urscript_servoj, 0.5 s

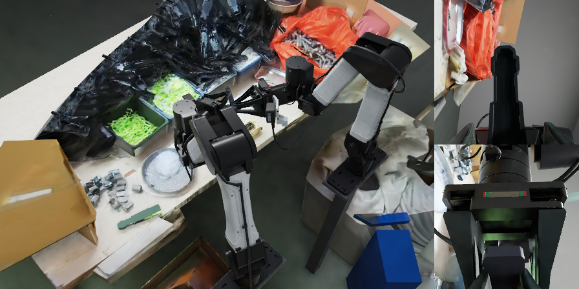R joints 5 91 21 63 -57 -84, 312 -57 150, 45 89 -7, 23 -4 97, 18. L joints -20 113 47 57 62 -95, 353 -55 141, 14 -99 -7, 22 -4 98, 43. Camera -243 588 1083, 43 -44 -79, -70 -71 1
servoj([0.0945, 1.5938, 0.3620, 1.0937, -1.0028, -1.4613]) # right
rq_move(208) # right
servoj([-0.3441, 1.9657, 0.8155, 0.9993, 1.0764, -1.6494]) # left
rq_move(143) # left

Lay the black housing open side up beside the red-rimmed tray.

rq_move(246) # right
servoj([-0.3555, 1.9654, 0.8193, 0.9951, 1.0702, -1.6621]) # left
rq_move(141) # left
